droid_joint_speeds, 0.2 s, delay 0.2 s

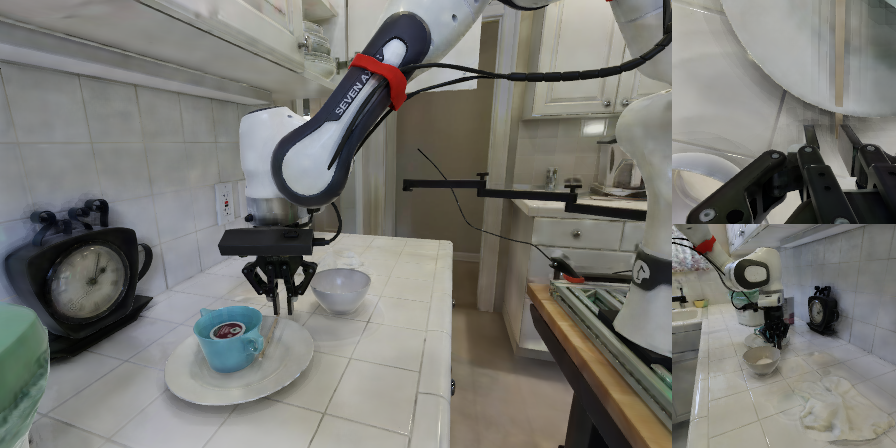R joints 20 36 -15 -106 5 141 85, 637 63 33, 0 -9 -100, 99 15 -1, 22. Camera 414 579 324, 22 -95 -24, -97 -22 -2

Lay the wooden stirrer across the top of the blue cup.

[-0.01, 0.01, 0.02, 0.01, -0.01, 0.00, 0.01, 0.75]
